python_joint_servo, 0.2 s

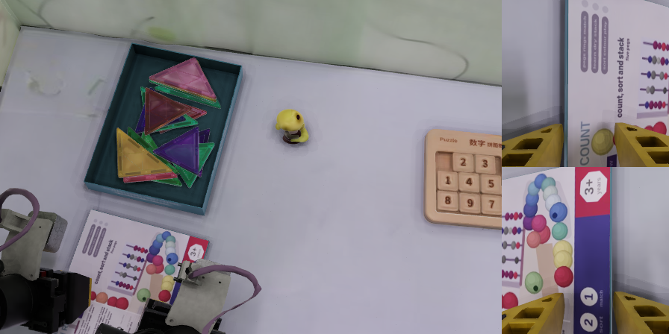R joints 77 102 52 -18 27 84, 150 102 19, 51 21 -83, -11 -94 -31, 33. L joints 33 62 21 -41 30 32, 171 242 23, 38 -36 -86, -10 -93 34, 35. Camera 56 -2 817, 35 4 -94, 11 -99 0
right.servo_j([1.349, 1.782, 0.900, -0.322, 0.466, 1.461])
right.gripper.move(0.033)
left.servo_j([0.575, 1.079, 0.369, -0.719, 0.525, 0.565])
left.gripper.move(0.035)

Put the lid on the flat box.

right.servo_j([1.352, 1.732, 0.971, -0.357, 0.469, 1.461])
right.gripper.move(0.034)
left.servo_j([0.561, 1.032, 0.451, -0.897, 0.563, 0.563])
left.gripper.move(0.034)
